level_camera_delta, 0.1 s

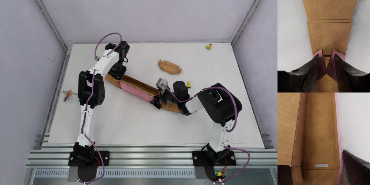R 53 925 505, -82 35 45, 49 0 87, 77. L -150 895 613, -27 95 13, 49 2 87, 27. Camera 946, -3 87 50, 100 4 0

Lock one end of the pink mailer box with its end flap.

R500500500500500500496 L497485503499499499499
